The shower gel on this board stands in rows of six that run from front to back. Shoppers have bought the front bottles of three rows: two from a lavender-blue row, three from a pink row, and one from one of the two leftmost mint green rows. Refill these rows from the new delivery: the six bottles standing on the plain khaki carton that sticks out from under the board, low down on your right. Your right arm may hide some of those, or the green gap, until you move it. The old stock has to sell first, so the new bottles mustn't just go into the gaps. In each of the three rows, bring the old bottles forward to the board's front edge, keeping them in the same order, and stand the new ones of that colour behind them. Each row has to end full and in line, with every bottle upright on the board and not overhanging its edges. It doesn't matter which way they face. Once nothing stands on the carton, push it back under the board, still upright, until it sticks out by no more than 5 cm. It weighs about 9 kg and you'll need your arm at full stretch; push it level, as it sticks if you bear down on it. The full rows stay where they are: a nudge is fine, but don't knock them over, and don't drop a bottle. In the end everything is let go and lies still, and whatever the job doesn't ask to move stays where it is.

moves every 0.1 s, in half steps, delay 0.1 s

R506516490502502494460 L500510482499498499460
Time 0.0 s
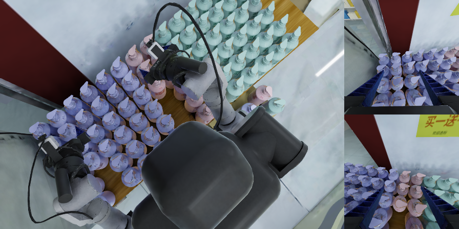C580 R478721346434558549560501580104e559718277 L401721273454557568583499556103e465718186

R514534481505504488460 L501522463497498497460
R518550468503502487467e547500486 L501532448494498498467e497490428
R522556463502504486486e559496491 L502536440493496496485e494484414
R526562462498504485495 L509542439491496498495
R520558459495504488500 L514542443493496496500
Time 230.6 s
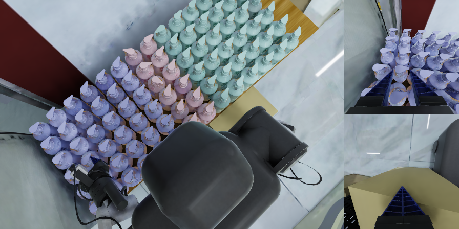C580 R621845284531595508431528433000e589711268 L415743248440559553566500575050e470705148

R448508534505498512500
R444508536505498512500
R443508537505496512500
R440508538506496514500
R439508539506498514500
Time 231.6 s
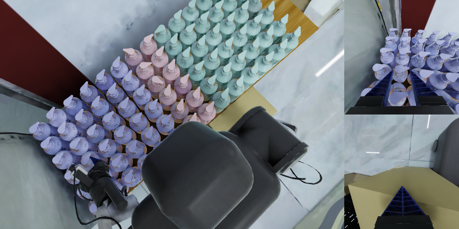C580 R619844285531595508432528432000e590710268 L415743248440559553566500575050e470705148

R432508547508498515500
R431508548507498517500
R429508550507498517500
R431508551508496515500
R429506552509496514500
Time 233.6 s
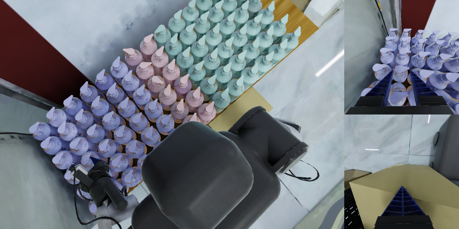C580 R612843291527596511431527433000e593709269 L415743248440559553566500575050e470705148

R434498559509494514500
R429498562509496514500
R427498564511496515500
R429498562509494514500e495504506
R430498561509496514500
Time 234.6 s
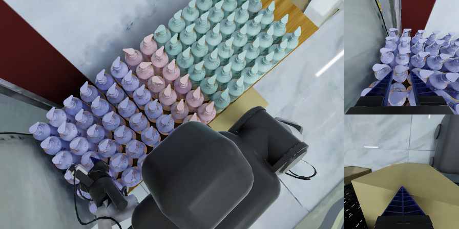C580 R607842297524596514431527433000e594708269 L415743248440559553566500575050e470705148

R427494564511494515500
R425494567511494515500
R426494568511494515500
R426492568511494515500
R429492565511494515500
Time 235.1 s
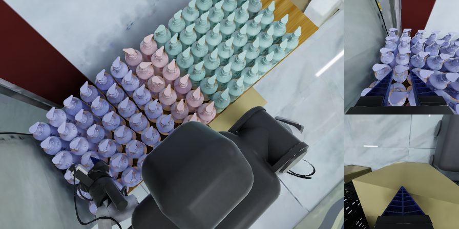C580 R604841299523596515431527433000e594708270 L415743248440559553566500575050e470705148

R429494562511494515500
R448496547509496511500
R462496536506498508500
R479496524504500504500
R491496516503498500500
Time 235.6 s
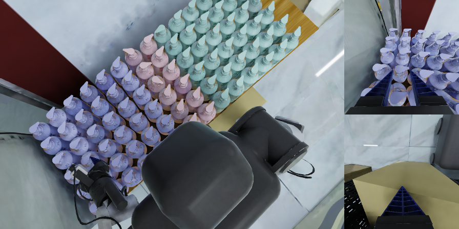C580 R603841301523596516431527433000e594708270 L415743248440559553566500575050e470705148

R491496516
R498504511501500501500
R503510505500502500500
R506512502
R501508501
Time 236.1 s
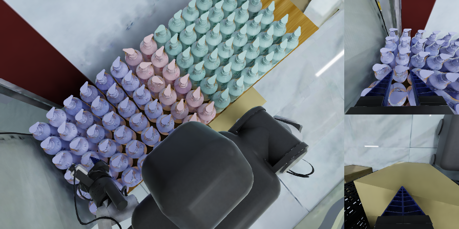C580 R605842301524596515431528433000e593709270 L415743248440559553566500575050e470705148

R501510501
R501512501500500497500
R500512500
R500512500
R500512500
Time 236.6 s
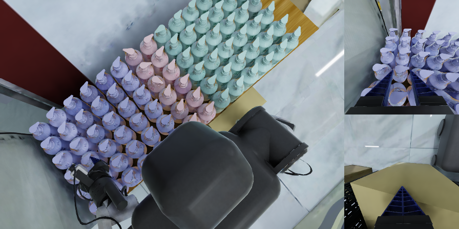C580 R605845301525596515432529433000e588711272 L415743248440559553566500575050e470705148

R500512500
R499506501
hold
hold
hold
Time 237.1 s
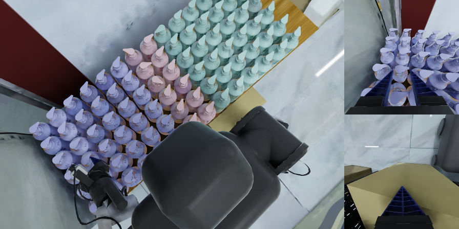C580 R606847300525596515431529433000e583713273 L415743248440559553566500575050e470705148

R496500502
R493500502499500504500
R482502508500498506500
R474504517503496505500
R464504522503498508500
R456502528505498510500
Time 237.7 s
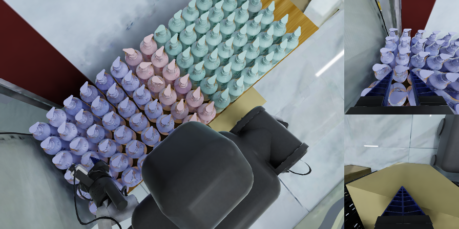C580 R605847300524596515431528433000e584713273 L415743248440559553566500575050e470705148

R451500531505496510500
R445500534506498511500
R444502536505496512500
R443502537506496514500
R440502540506494514500
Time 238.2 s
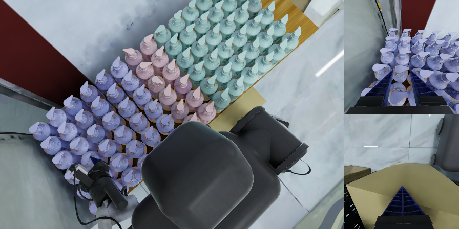C580 R605847301524596515431528433000e584713273 L415743248440559553566500575050e470705148

R437500541506496514500
R436500542508496512500
R435500544506496514500
R435500544508496515500
R433500545508494515500
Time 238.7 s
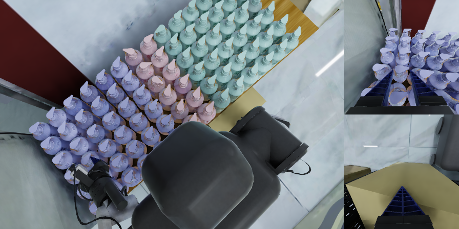C580 R604846301523596515431527433000e585712273 L415743248440559553566500575050e470705148

R430500545508496515500
R430500545508494515500
R429500547508494515500
R428500548508496515500
R426500550508496515500
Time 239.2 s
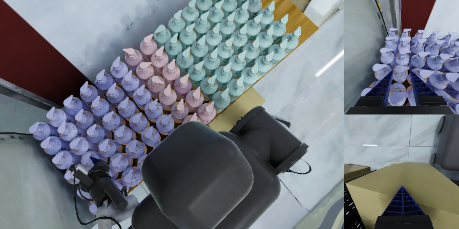C580 R604846301523596515431527433000e585712273 L415743248440559553566500575050e470705148

R426498550508494515500
R425498551509494516500
R427498552509494516500
R429498550508496515500
R429498550508496515500
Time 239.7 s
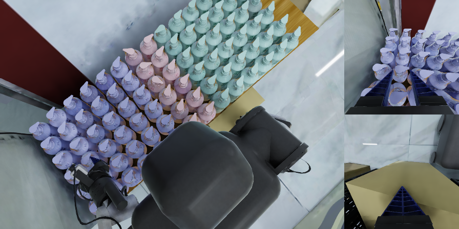C580 R602846303522596516431527433000e586712273 L415743248440559553566500575050e470705148

R429496550511494515500
R428496551511494515500
R428496551509496516500
R431496548508496515500
R432494549508496515500
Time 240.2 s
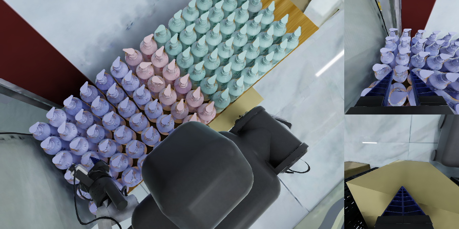C580 R600846304520596518431527433000e586712273 L415743248440559553566500575050e470705148

R431494551509494516500
R432494552511494515500
R432492552511496515500
R431492551509496516500
R432492552511494515500
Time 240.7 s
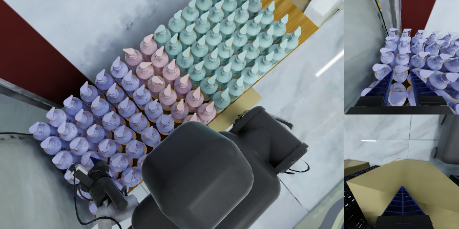C580 R598845306518596520431527433000e587712272 L415743248440559553566500575050e470705148

R432490555511494515500
R430490555509496516500
R428490557512494516500
R430488558512494516500
R427488558511496518500
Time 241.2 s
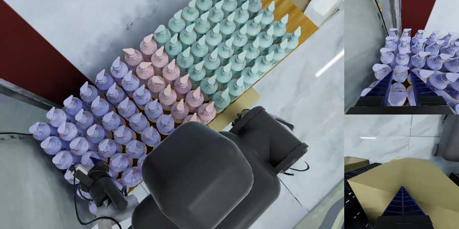C580 R595844309516596523432527432000e587712272 L415743248440559553566500575050e470705148

R427486558512494516500
R427486558512492516500
R427486558511494518500
R428486557511494518500
R427486558512494516500
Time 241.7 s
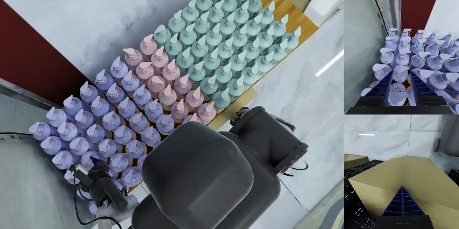C580 R592843312513596525432527432000e588711272 L415743248440559553566500575050e470705148

R426484560512494516500
R426484560512494516500
R426484560512494516500
R426482560514494518500
R424482558511494518500
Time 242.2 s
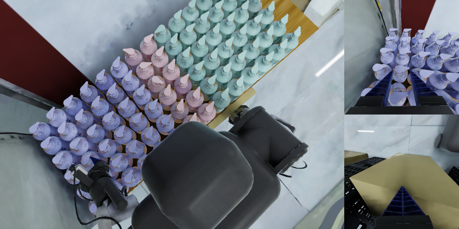C580 R590842315510595529432528432000e588711271 L415743248440559553566500575050e470705148

R424482558511494518500
R426482560511494515500e491504508
R424482561509496514500
R441484549509498511500
R460488536507496507500
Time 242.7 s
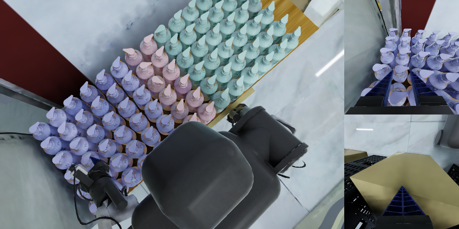C580 R587841317509595529431527432000e588711271 L415743248440559553566500575050e470705148

R472490529506498505500
R480492522504498504500
R487494518
R490494518503500503500
R495496514
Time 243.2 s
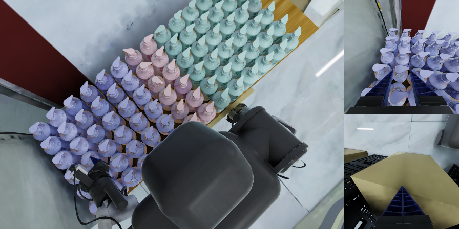C580 R587841318509595530432528432000e588711271 L415743248440559553566500575050e470705148

R498496511
R502496510503500500500
R505496507
R507498504500502497500
R506498502
